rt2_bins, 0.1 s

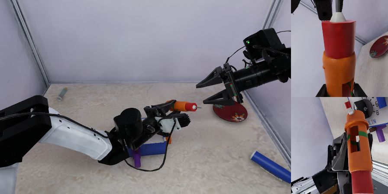R 261 -158 320, 11 85 -51, -29 -47 -83, 51. L 289 -86 238, 65 -75 11, -35 -42 -83, 32. Camera -169 10 665, 77 0 -64, 0 -100 0

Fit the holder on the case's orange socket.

0 128 128 128 128 128 128 119 128 128 128 128 129 128 255
